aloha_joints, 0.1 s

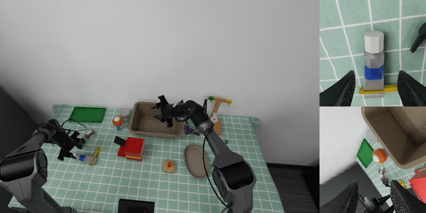R joints 23 109 -98 42 47 51, 440 -3 245, 38 69 -62, -58 -35 -74, 39. L joints 23 102 -63 -12 59 -51, 293 384 66, -1 -14 -99, 99 -16 1, 48. Camera -58 -51 872, 65 4 -76, 7 -100 1
[0.402, 1.781, -1.098, -0.203, 1.027, -0.890, 0.48, 0.406, 1.901, -1.703, 0.740, 0.813, 0.892, 0.39]

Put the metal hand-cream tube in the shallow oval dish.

[0.390, 1.805, -1.070, -0.198, 0.977, -0.897, 0.49, 0.406, 1.902, -1.703, 0.741, 0.811, 0.892, 0.40]
